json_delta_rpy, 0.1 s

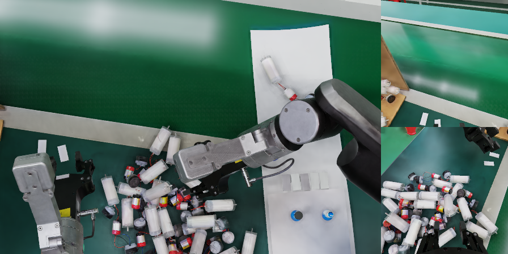R 354 5 91, -11 70 -71, 99 16 0, 34. L 411 197 111, 79 1 -62, 2 -100 0, 35. Camera 271 16 955, 19 -3 -98, -18 -98 0

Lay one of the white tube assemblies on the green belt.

{"right": {"position": {"x": -0.6, "y": 6.7, "z": -4.2}, "grip": 0.50}, "left": {"grip": 0.52}}
